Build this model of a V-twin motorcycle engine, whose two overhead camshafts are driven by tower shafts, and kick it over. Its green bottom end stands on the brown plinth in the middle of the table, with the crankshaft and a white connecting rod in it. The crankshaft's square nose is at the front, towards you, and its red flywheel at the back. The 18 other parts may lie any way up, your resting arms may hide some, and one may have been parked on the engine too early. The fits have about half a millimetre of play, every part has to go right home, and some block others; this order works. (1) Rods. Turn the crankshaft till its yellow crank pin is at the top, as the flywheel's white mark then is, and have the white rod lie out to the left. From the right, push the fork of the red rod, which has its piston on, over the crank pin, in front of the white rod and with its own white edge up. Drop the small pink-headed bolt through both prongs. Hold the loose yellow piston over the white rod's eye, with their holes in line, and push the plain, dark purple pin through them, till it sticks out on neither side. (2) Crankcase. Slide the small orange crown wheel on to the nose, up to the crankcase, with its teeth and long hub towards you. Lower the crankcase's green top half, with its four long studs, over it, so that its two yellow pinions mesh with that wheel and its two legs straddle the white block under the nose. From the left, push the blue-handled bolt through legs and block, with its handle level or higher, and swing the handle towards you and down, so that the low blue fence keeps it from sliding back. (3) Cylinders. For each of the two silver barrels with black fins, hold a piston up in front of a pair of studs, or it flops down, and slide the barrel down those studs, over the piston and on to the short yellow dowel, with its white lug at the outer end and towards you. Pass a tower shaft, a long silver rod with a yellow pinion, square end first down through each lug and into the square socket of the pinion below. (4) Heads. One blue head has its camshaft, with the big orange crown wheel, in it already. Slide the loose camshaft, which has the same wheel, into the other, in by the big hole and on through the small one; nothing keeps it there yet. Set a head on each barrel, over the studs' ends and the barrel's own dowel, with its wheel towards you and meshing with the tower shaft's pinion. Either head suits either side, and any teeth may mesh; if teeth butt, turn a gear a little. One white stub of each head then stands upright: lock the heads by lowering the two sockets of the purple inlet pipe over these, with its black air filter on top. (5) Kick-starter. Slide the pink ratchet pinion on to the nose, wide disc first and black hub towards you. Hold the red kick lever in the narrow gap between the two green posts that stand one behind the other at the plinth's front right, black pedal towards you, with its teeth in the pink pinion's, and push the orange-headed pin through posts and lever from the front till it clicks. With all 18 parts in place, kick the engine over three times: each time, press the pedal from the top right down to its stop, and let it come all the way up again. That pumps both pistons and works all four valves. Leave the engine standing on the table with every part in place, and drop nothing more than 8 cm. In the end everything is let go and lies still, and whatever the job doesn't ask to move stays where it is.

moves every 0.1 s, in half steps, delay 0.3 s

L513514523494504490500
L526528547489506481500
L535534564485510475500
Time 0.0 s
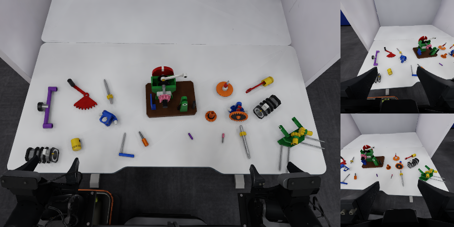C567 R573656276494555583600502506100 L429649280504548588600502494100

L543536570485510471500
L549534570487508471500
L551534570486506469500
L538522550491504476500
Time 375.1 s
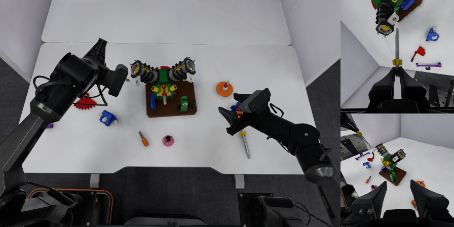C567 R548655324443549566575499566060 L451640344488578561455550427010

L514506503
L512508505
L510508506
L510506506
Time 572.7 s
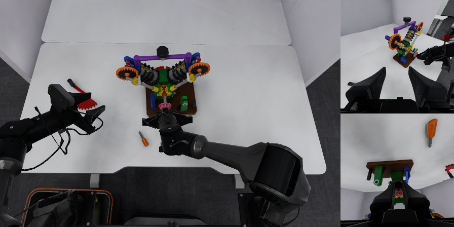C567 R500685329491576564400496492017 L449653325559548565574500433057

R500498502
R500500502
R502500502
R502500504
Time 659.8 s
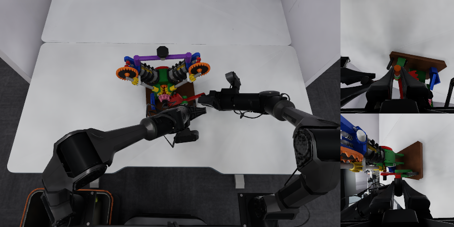C567 R532682339420553528556583506018 L519692332524584548405530496016

L499502520
L499502522
L497502524
L497502526
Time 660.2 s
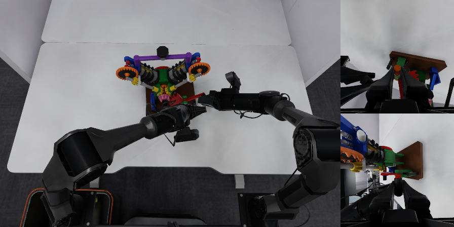C567 R532682339420553527556583506018 L519692332524585547405530495016

L497502528
L497502530
L498502532
L498502532
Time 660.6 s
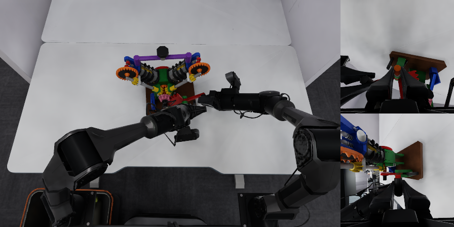C567 R532682339420553527556583506018 L519691332524585547405530494016

L498502534
L498502534
L498502534
L498502534
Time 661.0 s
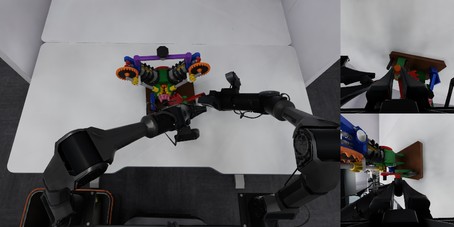C567 R532682339420553527556583506018 L519691332523586546405529494016

L498502534
L498502534
L498502534
L498502534
L498502534
L497502530
L497502526
L495502524
L495502520
L495502516
L495500512
L494500510
L494500506
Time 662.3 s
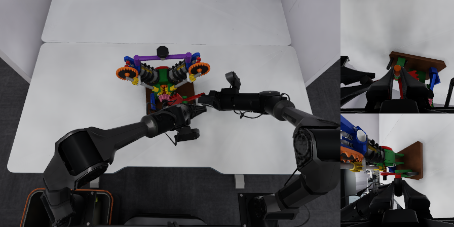C567 R532682339420553527556583506018 L519691332523585546405529494016

L494500504500500502490
L494500502
L494500508
L493500514
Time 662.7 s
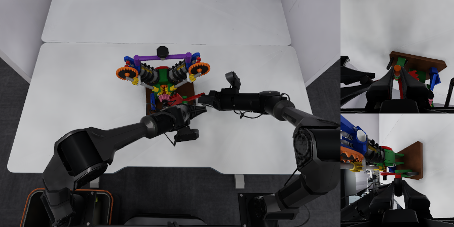C567 R532682339420553527556583506018 L519692332524585547405530495016

L493500516
L493498518
L493498522
L493500524
L493500526
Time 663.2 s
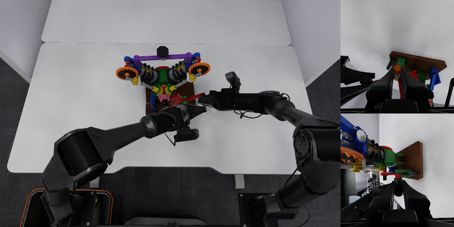C567 R532682339420553527556583506018 L519692332524585547405530495016

L493498528
L491498530
L492498532
L492498534
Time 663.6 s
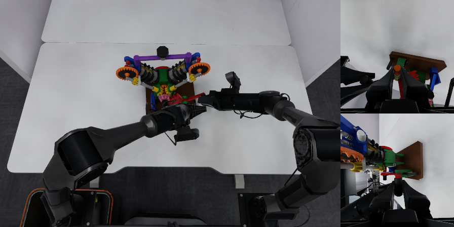C567 R532682339420553527556583506018 L519692332524586546405529494016

L492498536
L492498538
L492498540
L492498542506498500490
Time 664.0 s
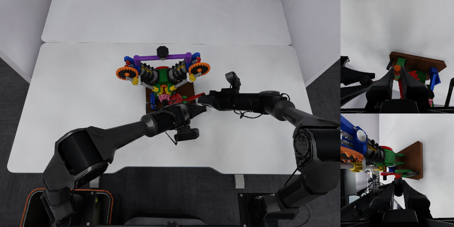C567 R532682339420553527556583506018 L519692332524586545404529494016

L492498544506498500490
L492498544506498500490
L490498543506498500490
L490498545506498500490
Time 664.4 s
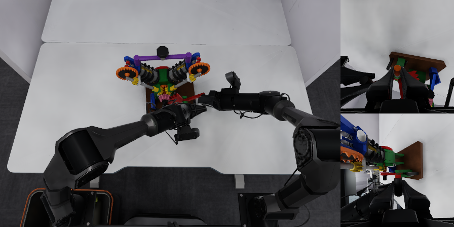C567 R532682339420553527556583506018 L519692332523586545404529494016

L492498542506498498490
L490498543506498498490
L492498542506498498490
L492498542506498500490
L492498544506498500490
L492498540506498498490
L492498536506498498490
L494500532
L493500528
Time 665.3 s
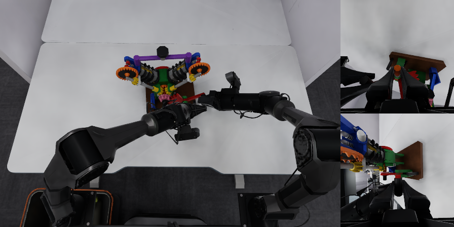C567 R532682339420553527556583506018 L519691332523587544404528494016

L495500524504500500490
L495500522
L495500518
L497500514
L497500512
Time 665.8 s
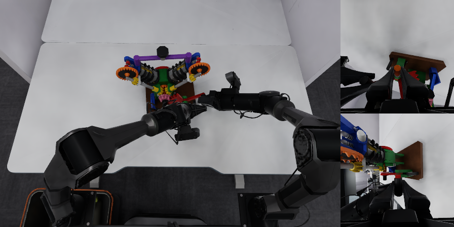C567 R532682339420553527556583506018 L519692332523587545404528494016

L496500508
L498502504502500500490
L500502500
L500500498
L500502494498500500490
L502502490
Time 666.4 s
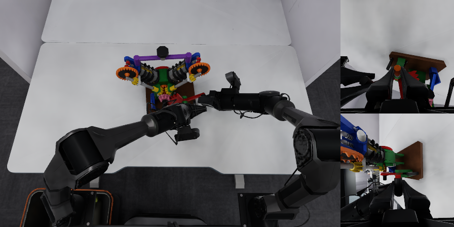C567 R532682339420553527556583506018 L519692332523586545404529494016

L501502488
L501502486
L501502484
L501504482502500500490
L501504480506500500490
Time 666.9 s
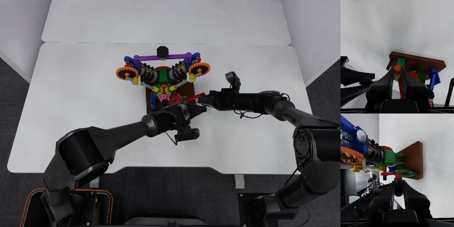C567 R532682339420553527556583506018 L519692332523586546404529494016

L499504484
L499504488
L500502492
L500502492
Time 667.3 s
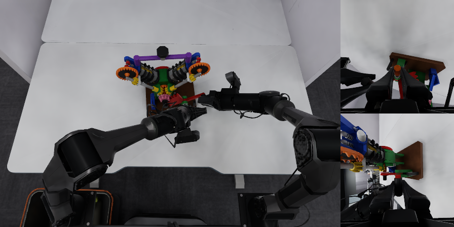C567 R532682339420553527556583506018 L519692330524585548405530495016

L500502492
L500502492
L500502494
L500502494
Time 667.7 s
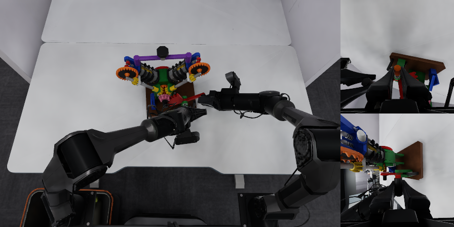C567 R532682339420553527556583506018 L519692330524584548405530495016

L500502496
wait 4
L500502498
L500500496
hold
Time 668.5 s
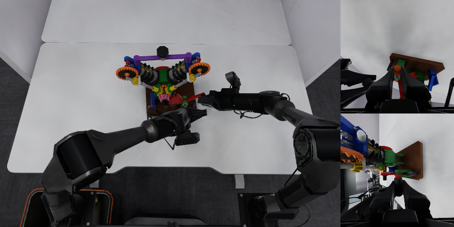C567 R532682339420553527556583506018 L519692329524585548405530495016

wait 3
L500502500500498502490
L500502502
L500502506
L500502508
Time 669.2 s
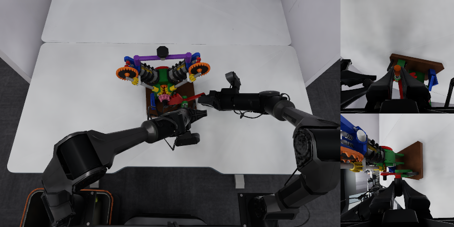C567 R532682339420553527556583506018 L519692329523585548405529495016

L498502510
L499500512
L499500512
L499500514
L501500516
L501500516
L499500518
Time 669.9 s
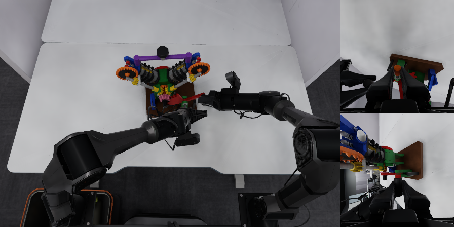C567 R532682339420553527556583506018 L519692329523585548404529495016

L499500518
L499500520
L499500520
L497500518
